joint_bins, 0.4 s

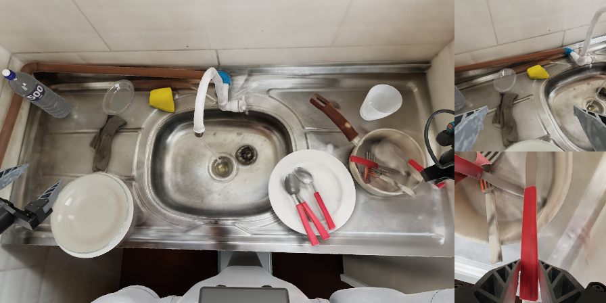R joints -108 70 58 -104 102 38 47, 268 -443 141, -17 -5 -98, 29 -96 0, 14. L joints 3 52 -23 -124 -75 41 -52, 253 403 285, 76 -29 -58, -37 -93 -1, 83. Camera 157 1 837, 26 5 -97, 0 -100 -6

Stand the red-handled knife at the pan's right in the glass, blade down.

144 139 135 116 106 109 127 0 128 128 128 128 128 128 128 255
